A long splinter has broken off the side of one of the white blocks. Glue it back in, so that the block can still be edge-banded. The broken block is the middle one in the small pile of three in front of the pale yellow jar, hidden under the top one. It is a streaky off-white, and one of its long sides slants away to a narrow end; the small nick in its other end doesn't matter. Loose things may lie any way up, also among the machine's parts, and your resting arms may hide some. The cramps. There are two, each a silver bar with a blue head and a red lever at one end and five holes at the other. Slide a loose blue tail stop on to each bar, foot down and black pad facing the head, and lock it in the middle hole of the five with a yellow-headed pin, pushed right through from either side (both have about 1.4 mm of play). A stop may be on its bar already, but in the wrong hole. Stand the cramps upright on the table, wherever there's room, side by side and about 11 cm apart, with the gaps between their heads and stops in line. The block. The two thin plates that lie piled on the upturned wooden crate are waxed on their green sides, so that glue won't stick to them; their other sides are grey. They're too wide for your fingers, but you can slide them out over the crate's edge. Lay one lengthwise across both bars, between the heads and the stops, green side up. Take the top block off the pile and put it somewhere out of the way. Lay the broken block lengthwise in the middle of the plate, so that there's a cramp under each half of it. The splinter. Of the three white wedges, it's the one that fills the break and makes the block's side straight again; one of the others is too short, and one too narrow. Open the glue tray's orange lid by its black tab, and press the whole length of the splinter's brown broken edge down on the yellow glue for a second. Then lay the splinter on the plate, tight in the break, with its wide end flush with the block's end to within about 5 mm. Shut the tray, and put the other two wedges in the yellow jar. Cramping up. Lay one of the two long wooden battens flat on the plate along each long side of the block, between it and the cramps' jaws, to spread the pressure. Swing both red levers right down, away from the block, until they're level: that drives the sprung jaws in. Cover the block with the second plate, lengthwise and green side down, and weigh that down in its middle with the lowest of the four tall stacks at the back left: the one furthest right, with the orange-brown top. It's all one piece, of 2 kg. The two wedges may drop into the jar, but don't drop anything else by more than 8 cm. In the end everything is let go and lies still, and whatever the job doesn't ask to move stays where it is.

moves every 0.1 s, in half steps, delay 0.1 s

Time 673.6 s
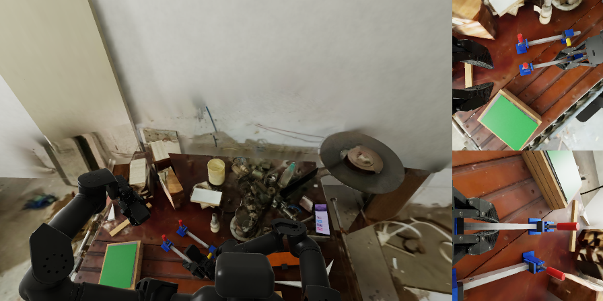C547 R452793343443571541558499582012e569727338 L411738364505600499427503431026e394651289

R499504497
R499504497
R499504497
R500502496
R500502496
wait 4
R500512500
R500524500
R504530501
R502524501
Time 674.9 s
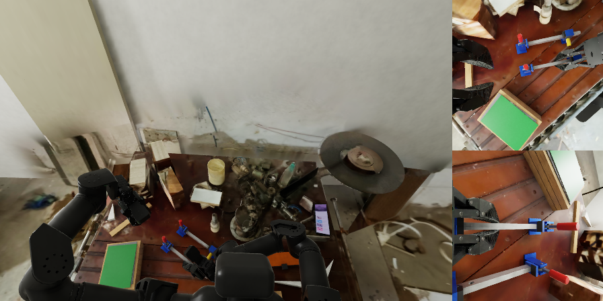C547 R452796343443571541557499582012e569729338 L411738364505600499427503431026e394651289

R502516501e507524488
R501512503e507526488
R501510503
R500504504500500500514
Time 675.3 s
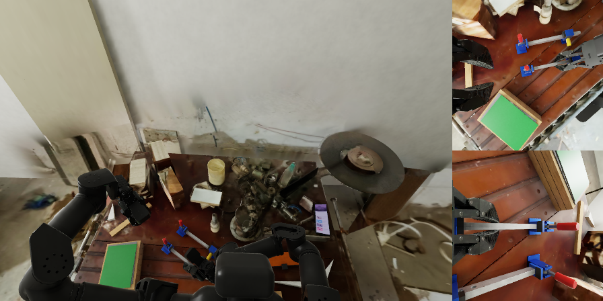C547 R452799342443571541557499582012e569732336 L411738364505600499427503431026e394651289

R500500504500500500514
R500500504500500500512
R504504501500500500506
R506504502
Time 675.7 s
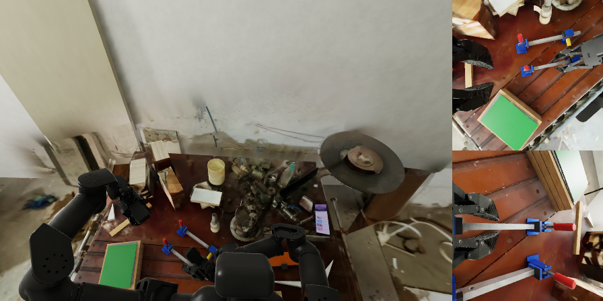C547 R451799343442571541557499582024e569733336 L411738364505600499427503431026e394651289

R504506500
R503504499
hold
R509476493
R520450486
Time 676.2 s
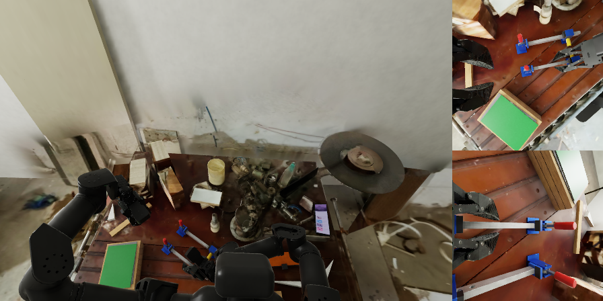C547 R452799343442571541557500582025e570732336 L411738364505600499427503431026e394651289

R514410492
R509390499
R498422506e503478510
R497468507e500500500
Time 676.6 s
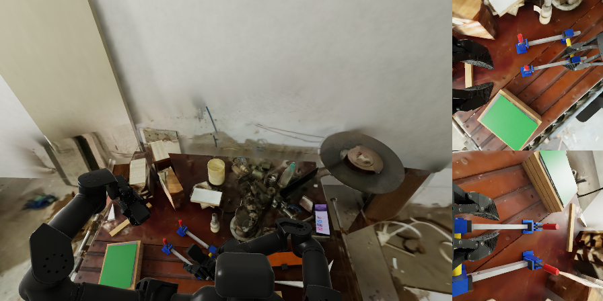C547 R455783340443571540557500582025e572726338 L411738364505600499427503431026e394651289

hold
hold
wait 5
R511500504498500499500e509500499
R544500513495502496500e541498494
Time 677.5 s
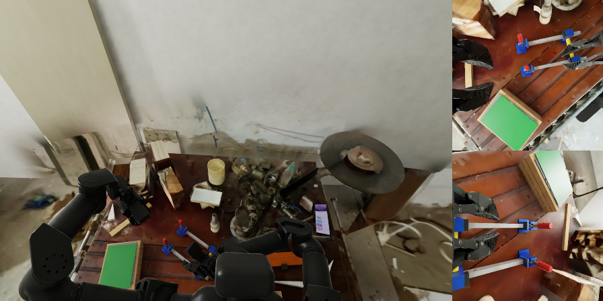C547 R455781341442571541557499582025e574726338 L411738364505600499427503431026e394651289

R586498522494502493500e580494485
R622494527492504493500e613490472
R649490524493504491500e634484457
R663488515493504489500e638478441
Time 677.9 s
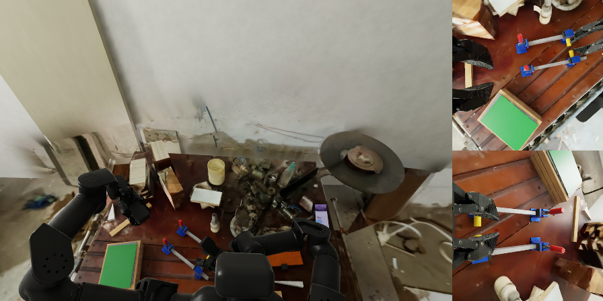C547 R474781344446576537557500582025e590725334 L411738364505600499427503431026e394651289

R661486503496504488500e629472429
R646488493499504487500e610470428
R616490488498502489500e583472437
R573494489498502493500e550482457
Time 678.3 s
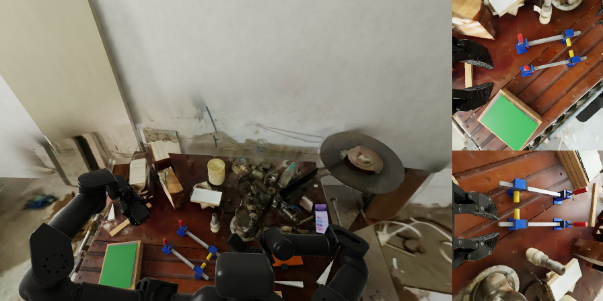C547 R503779343454581536558497581025e612720322 L411738364505600499427503431026e394651289

R530498499e522492481
R505500498
hold
hold
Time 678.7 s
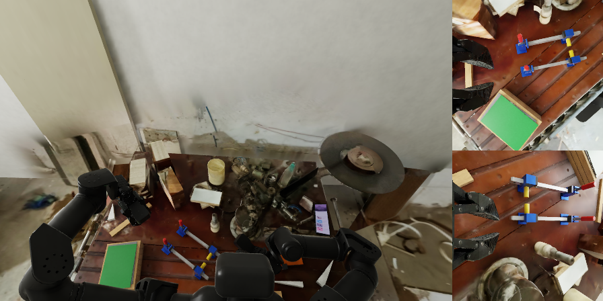C547 R510778343456582536559496581025e618718317 L411738364505600499427503431026e394651289

hold
R515506501497504497500e506492496
R556524504491516490500e525476479
R614542509485534484500e549454454
R661552509478550479500e567438429
R688550500474564479500e571434407
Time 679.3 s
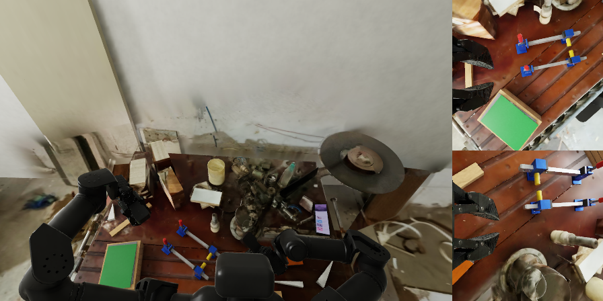C547 R524784342468588534571498571025e624712311 L411738364505600499427503431026e394651289

R694540490473574481500e565440390
R682530477475578486500e555452382
R651522469479572494500e541466385
R609516466484558498500e525482405
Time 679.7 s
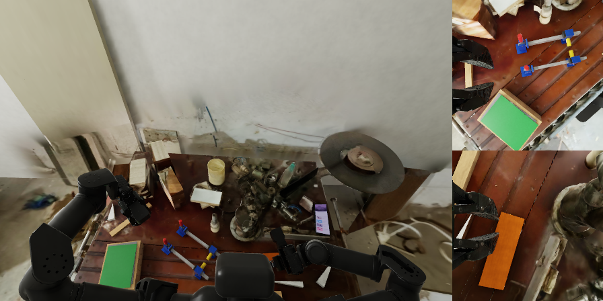C547 R560792338493596526596500528025e635702292 L411738364505600499427503431026e394651289

R563508479489536500500e513492438
R525502490496516500500e505496474
R508500501
hold
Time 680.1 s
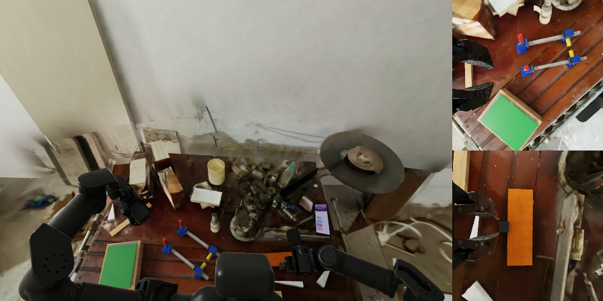C547 R571794335498598520600501506025e638700281 L411738364505600499427503431026e394651289

hold
hold
hold
L486508475500500500539
L470516450500500500539
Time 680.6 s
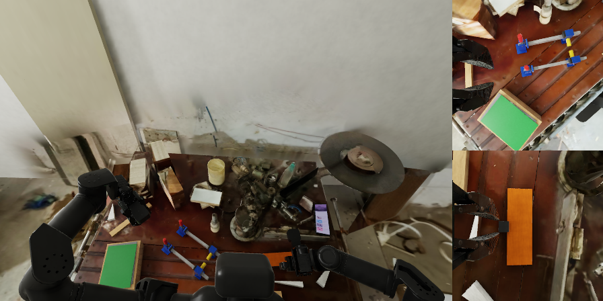C547 R571793335498598520600501506025e638700281 L410739364505600499427503431030e394651288

L466518438500500500530
L466518438500498500513
L464518437
L467516440500496500500
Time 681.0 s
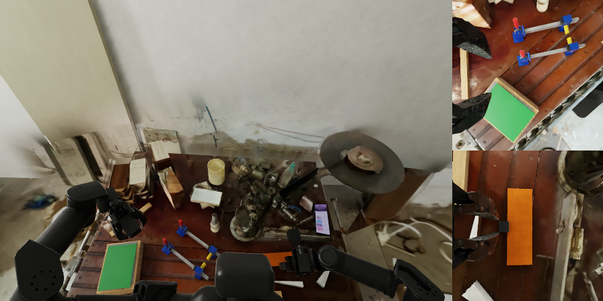C547 R571793335498598520600501506025e638700281 L404743352505600499427503431064e393651278

L468518443506482500500
L468520443512470502500
L465524440514464503500
L467526440515464501500
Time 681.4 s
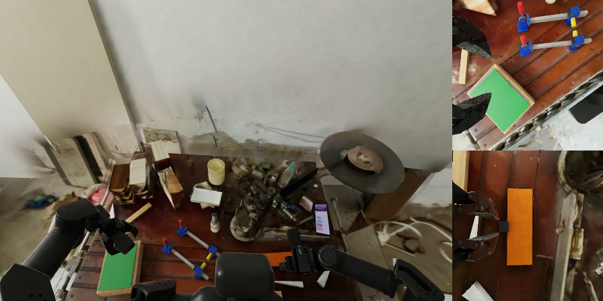C547 R571793335498598520600501506025e638700281 L397747341504600505438506422065e396649264

L468530439516466502500
L469534439518468503500
L483522459511480500500
L484524462511482498500
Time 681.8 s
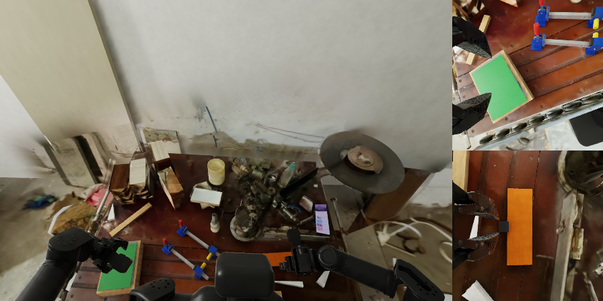C547 R571793335498598520600501506025e638700281 L391753331500599517456515411065e403648248

L475534459518476498500
L483528461513480499500
L484532464514482497500
L477542459520478497500
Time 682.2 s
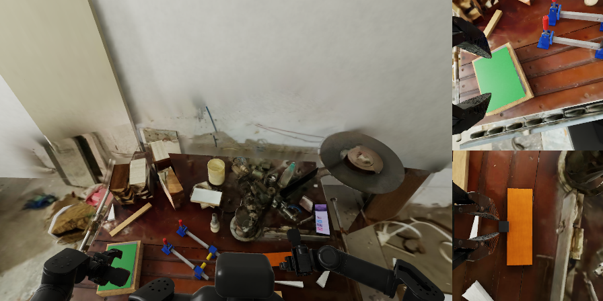C547 R571793335498598520600501506025e638700281 L387759324497596527468525409065e408651238

L484534464514482497500
L489538468515482495500
L482550468524480494500
L488540470517484494500
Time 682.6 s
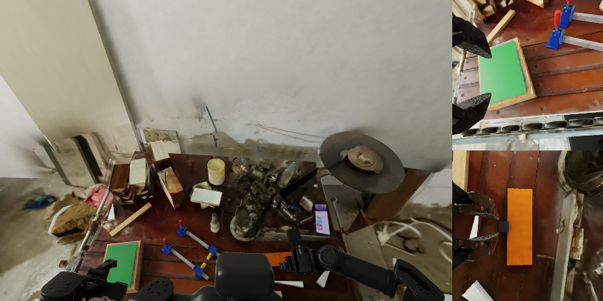C547 R571793335498598520600501506025e638700281 L383767318495592539480538410065e411656230

L491544473518484492500
L484554475524482492500
L490544477515484493500
L492540482515488493500
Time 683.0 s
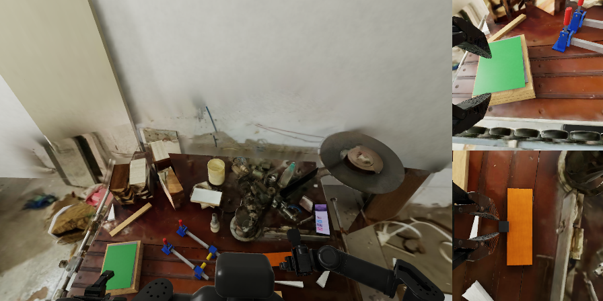C547 R571793335498598520600501506025e638700281 L380776313495586552491551414065e413663223

L492540488519490494500
L493544485518488492500
L497528492512492496500
L496524494510494497500e491512501
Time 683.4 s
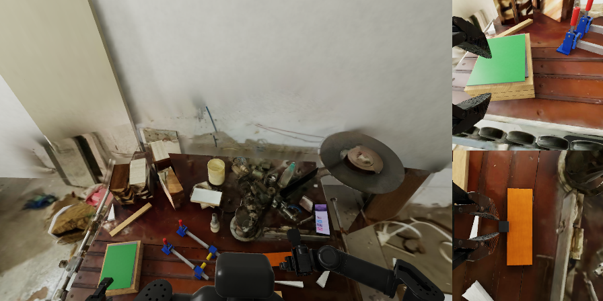C547 R571793335498598520600501506025e638700281 L379783311494579561499561421065e413671219

L497522497510494495500e488510504
L499526491507494494500
L498520493506496496500
L497514497507496498500
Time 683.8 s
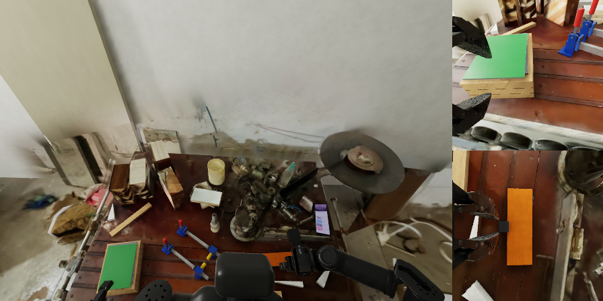C547 R571793335498598520600501506025e638700281 L379787310494575566503566425065e411674218

L497512497505496498500
L497512497505498498500
L499512497504498500500
L500512496504498500500
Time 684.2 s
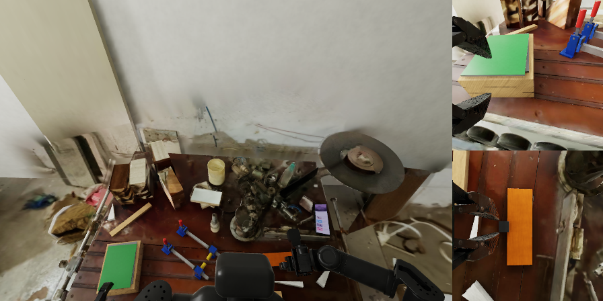C547 R571793335498598520600501506025e638700281 L379789310493572569505569428065e411677218

L499508497e494502504
L497504497e493496506
L500504496
L498502495
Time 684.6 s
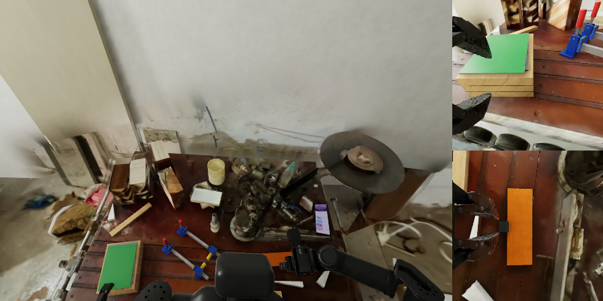C547 R571793335498598520600501506025e638700281 L379790310493570571506571430065e410677218

hold
hold
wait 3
L500508500
L500516500
